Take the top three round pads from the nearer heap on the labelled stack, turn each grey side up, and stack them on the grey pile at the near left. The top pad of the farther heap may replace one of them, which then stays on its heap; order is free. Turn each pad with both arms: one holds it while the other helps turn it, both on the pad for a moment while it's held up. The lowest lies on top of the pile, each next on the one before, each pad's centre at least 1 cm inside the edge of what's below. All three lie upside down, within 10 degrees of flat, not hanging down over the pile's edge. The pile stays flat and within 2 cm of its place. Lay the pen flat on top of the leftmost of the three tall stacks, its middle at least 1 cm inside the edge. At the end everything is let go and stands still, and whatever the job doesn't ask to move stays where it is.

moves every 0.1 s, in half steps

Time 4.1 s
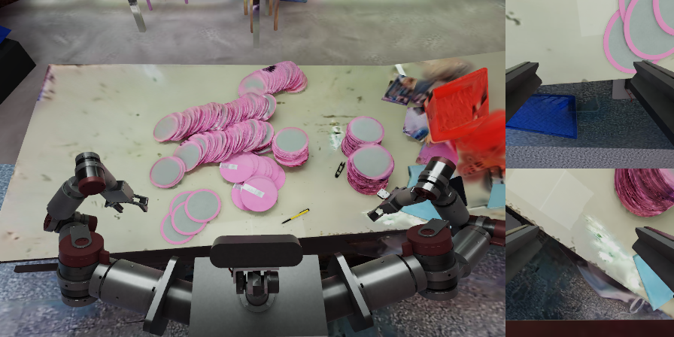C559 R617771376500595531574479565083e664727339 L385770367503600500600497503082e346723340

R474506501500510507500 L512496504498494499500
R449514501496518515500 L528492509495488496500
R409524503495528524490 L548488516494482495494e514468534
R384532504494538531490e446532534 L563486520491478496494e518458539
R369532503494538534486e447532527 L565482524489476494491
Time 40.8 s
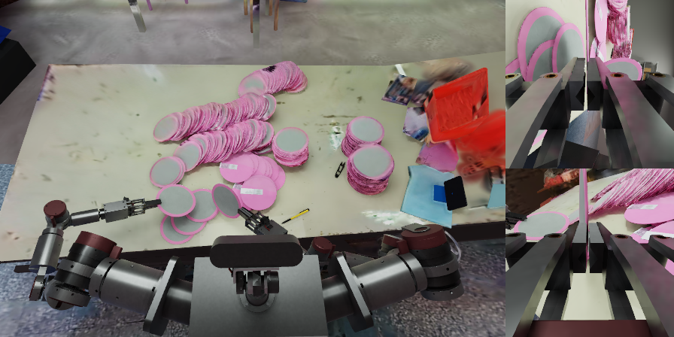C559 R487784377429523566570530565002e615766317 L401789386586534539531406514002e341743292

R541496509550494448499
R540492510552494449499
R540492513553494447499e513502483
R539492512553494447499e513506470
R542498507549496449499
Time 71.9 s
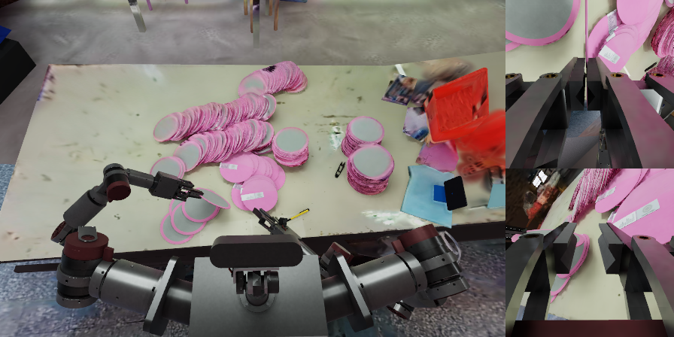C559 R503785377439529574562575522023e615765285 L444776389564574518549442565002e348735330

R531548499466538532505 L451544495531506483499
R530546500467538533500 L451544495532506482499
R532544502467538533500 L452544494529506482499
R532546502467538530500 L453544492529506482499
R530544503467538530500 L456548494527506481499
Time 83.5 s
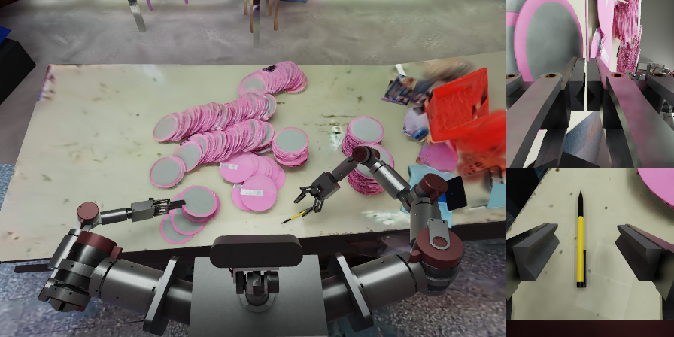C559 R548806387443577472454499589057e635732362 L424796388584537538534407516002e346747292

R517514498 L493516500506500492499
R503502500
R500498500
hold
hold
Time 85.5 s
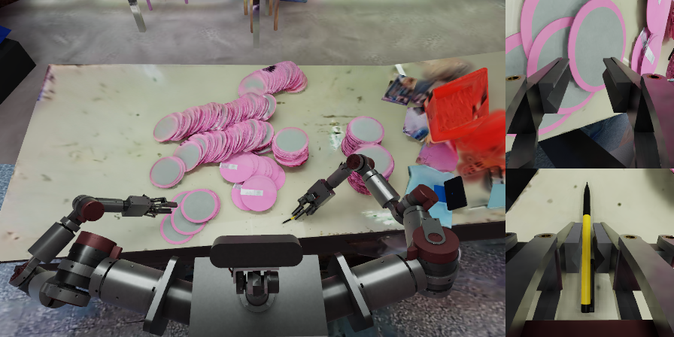C559 R544814383443577470453500588010e628741357 L414796383563572529565430530033e333731299

L498492503
hold
hold
hold
R498478516
R498458532
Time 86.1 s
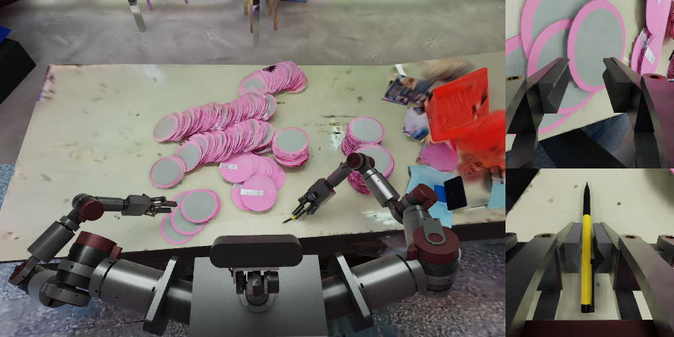C559 R544812384444577469453500588010e628741357 L414795384563572529566431530033e333731299

R496434555502512501491
R495420566500524503491
R497424566502540504491
R498434559504554505491e555514464
R503442555505558506491e556522453
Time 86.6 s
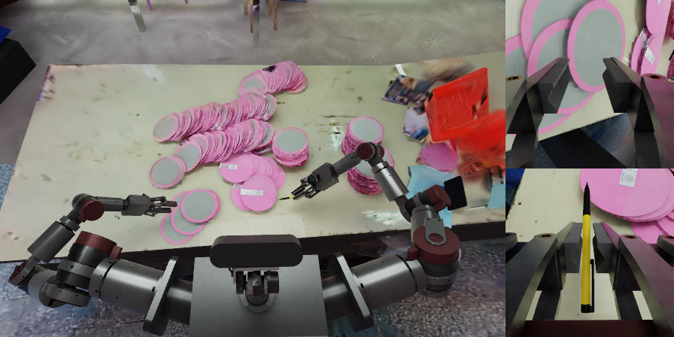C559 R542794400434575491485499599010e635738357 L414795384563572529566431530033e333731299

R504446554504558505491
R505448552503558502491
R504444554505558504491
R503444555505558504491
R503444555505558504491
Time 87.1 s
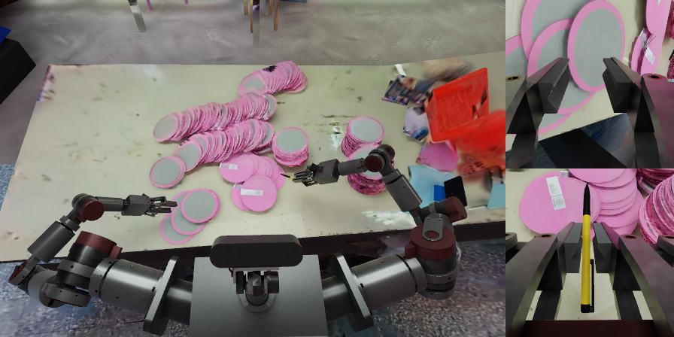C559 R543780414437572528541500591010e642739351 L414795384563572529566431530033e333731299

R498458574506556502491
R498472592506552502491
R493486611505550504491
R492496622505550504491e412514526
R489502625503550502491e398512525
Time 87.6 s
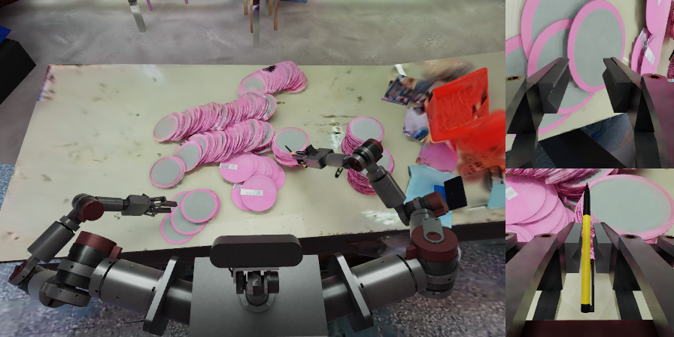C559 R544776441458570558580499560010e630740356 L414795384563572529566431530033e333731299

R486504620502548504491
R485512605503536502491
R487520589503522502491
R491522558502512501491
R492518537e461502498
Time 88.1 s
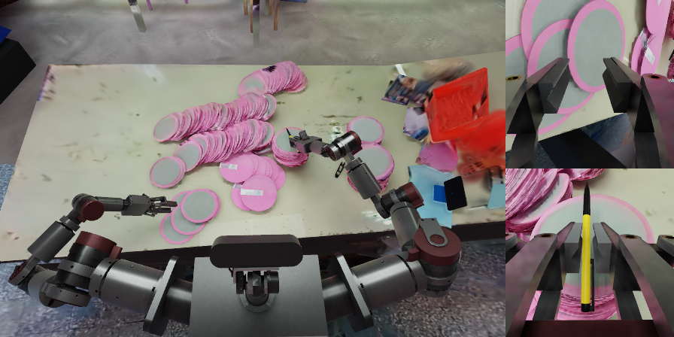C559 R543780464472568568592500538010e612738361 L414795384563572529566431530033e333731299

R495514516e472510491
R496514502
R497508498
hold
hold
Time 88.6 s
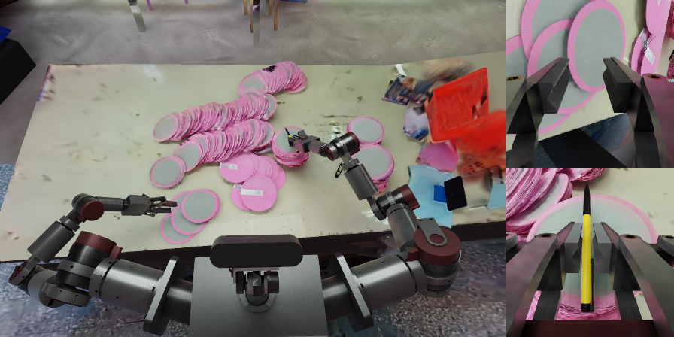C559 R542782466472568568592500538010e609740360 L414795384563572529566431530033e333731299

hold
R500500500499500502515
R501500498499500502515
R509482482500500500524
R514462463500500500514
R525444448500500500526e519516485
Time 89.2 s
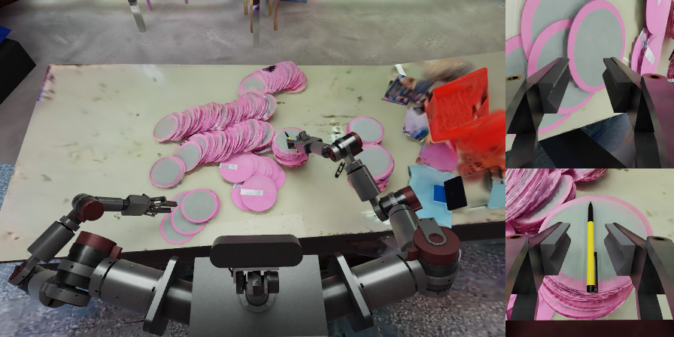C559 R543776460471568568592501539038e611740359 L414795384563572529566431530033e333731299

R530438438500500500519e519516485
R523456450500500500518
R517470468500500500508
R509486484500500500505
R502496497
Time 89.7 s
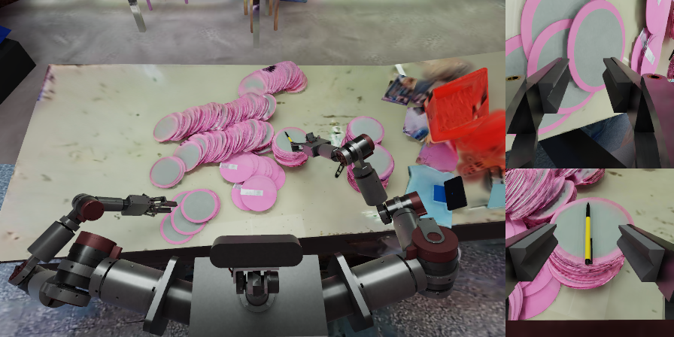C559 R547767451472567568592500539058e614742357 L414795384563572529566431530033e333731299

hold
hold
hold
hold
hold
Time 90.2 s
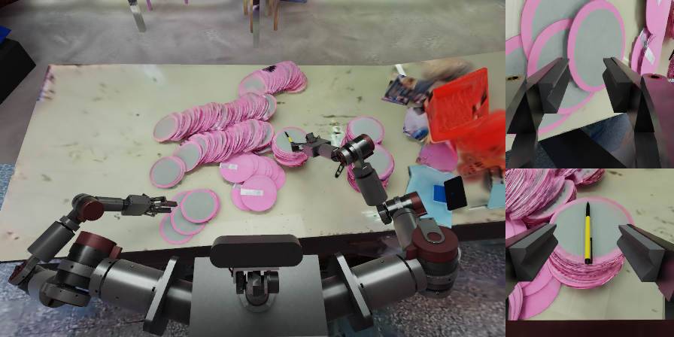C559 R547768451472568568592500538059e615742357 L414795384563572529566431530033e333731299

hold
hold
hold
hold
hold
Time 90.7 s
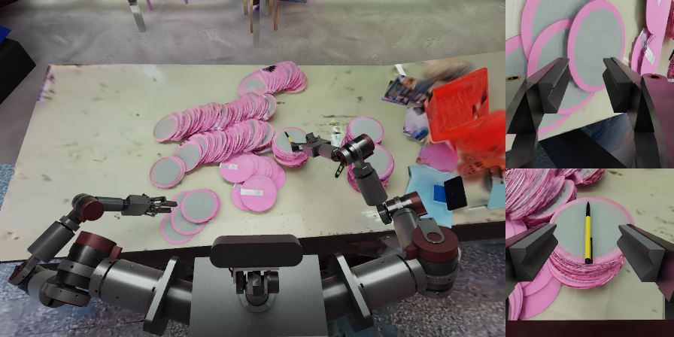C559 R547768451472568568592500539059e615742357 L414795384563572529566431530033e333731299

hold
hold
hold
hold
hold
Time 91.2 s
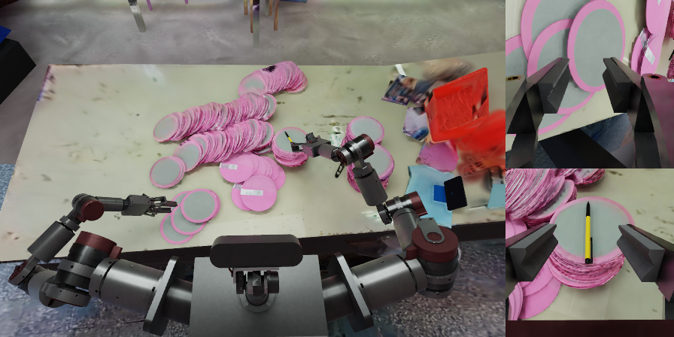C559 R547768451472568568592500539059e615742357 L414795384563572529566431530033e333731299

done
